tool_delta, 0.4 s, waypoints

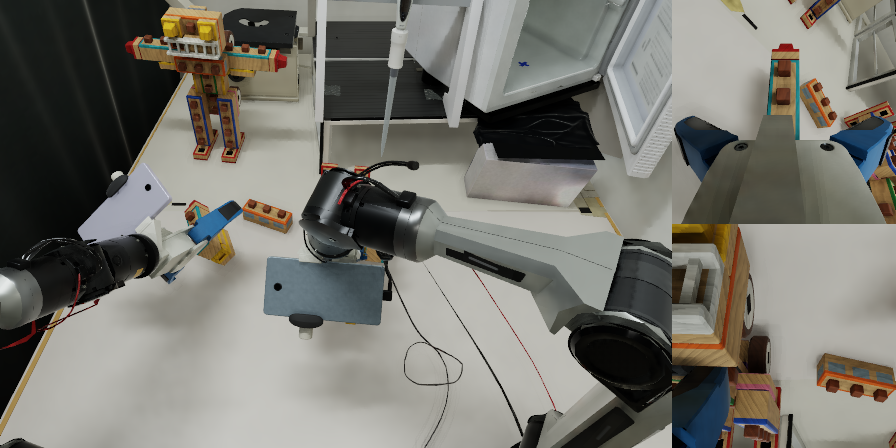R 27 579 447, 5 90 44, -100 1 9, 29. L -196 626 509, 17 63 76, 69 -63 36, 29. Camera 705, 4 75 66, 100 -5 0

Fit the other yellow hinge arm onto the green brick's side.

R503502495499502500471 L470539490471479476471
